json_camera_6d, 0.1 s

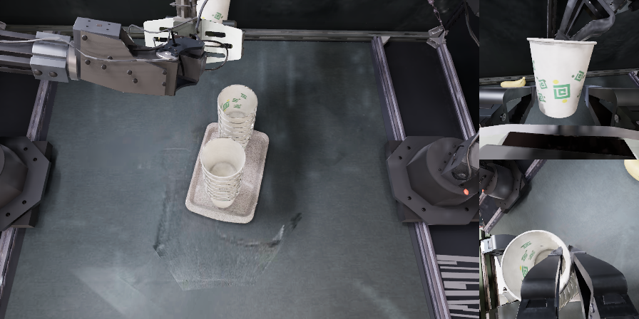R -46 -288 587, -73 42 55, 36 -44 82, 5. L -53 -228 591, 17 -58 80, 99 12 -12, 56. Camera 711, 5 -40 -92
{"right": {"position": [-0.046, -0.288, 0.587], "rotation": [-0.582, -0.795, -0.171, 0.363, -0.441, 0.821], "gripper": 0.005}, "left": {"position": [-0.053, -0.228, 0.591], "rotation": [0.026, -0.809, -0.587, 0.986, 0.119, -0.120], "gripper": 0.056}}

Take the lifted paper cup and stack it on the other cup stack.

{"right": {"position": [-0.045, -0.288, 0.588], "rotation": [-0.585, -0.793, -0.171, 0.369, -0.447, 0.815], "gripper": 0.000}, "left": {"position": [-0.054, -0.229, 0.593], "rotation": [0.025, -0.806, -0.592, 0.986, 0.119, -0.120], "gripper": 0.063}}
